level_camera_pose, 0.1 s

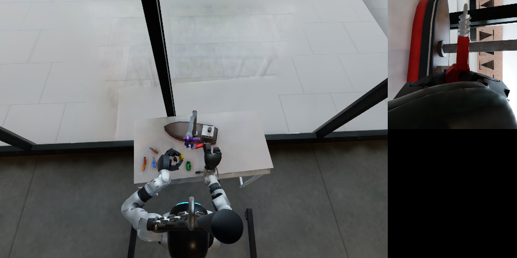R 73 984 362, -36 26 89, 1 -96 29, 17, tips -28 74 130, -23 92 128, -57 44 58. L -58 940 278, 88 28 38, -36 -14 92, 20, tips 22 64 121, 22 87 124, 50 34 46. Camera 1100, 1 91 42, 100 -1 0
R518746340464526589501404529017t500500500i500500500m500500500 L486735320588528538464486592020t500500500i500500500m500500500

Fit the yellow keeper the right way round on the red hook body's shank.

R518746340464526589501404528000 L486736323589521539459505591000
